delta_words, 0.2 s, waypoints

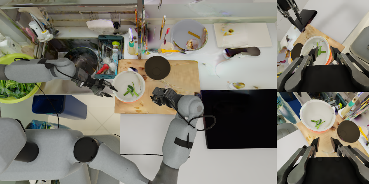R 87 887 250, -39 82 41, 55 -15 82, 41. L -139 904 256, 69 69 -19, -61 42 -67, 42. Camera 1109, 0 96 28, 100 0 0

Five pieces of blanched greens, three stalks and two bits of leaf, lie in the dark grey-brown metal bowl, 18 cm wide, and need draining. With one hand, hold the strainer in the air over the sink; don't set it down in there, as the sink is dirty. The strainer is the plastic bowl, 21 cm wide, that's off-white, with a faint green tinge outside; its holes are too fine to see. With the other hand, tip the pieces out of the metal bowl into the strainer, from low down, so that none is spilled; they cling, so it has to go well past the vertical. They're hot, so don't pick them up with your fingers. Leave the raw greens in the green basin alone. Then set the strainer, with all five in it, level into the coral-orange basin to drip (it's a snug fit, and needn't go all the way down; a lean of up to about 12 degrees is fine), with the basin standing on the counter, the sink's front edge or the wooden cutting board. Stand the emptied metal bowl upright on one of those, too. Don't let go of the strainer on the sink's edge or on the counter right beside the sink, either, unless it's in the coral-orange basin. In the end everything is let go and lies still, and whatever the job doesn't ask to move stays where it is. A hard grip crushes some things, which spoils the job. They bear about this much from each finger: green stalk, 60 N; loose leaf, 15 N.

done
